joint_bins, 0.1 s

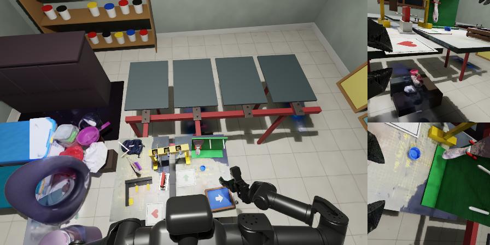R joints -42 -96 83 -144 -88 14 -36, 311 -263 162, 55 17 -82, 29 -96 -1, 63. L joints 25 66 -78 -88 -42 19 69, 26 278 3, 74 -56 -38, -39 10 -91, 29. Camera 66 -2 1351, 48 0 -88, -4 -100 -2

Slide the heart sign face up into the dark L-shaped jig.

128 128 128 128 128 128 128 168 129 138 129 114 143 115 118 80
